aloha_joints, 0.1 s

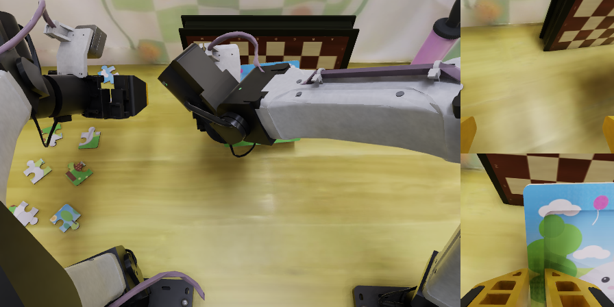R joints 56 105 72 -22 34 38, 325 90 118, 73 8 -68, 12 -99 1, 10. L joints 26 71 50 -37 38 24, 309 270 165, 66 -35 -67, -25 -94 25, 94. Camera -55 53 582, 51 4 -86, 4 -100 -2
[0.459, 1.231, 0.869, -0.640, 0.657, 0.413, 1.00, 0.980, 1.830, 1.253, -0.388, 0.601, 0.664, 0.11]

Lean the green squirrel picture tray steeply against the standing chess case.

[0.459, 1.231, 0.869, -0.640, 0.657, 0.413, 1.00, 0.933, 1.896, 1.208, -0.171, 0.730, 0.545, 0.00]
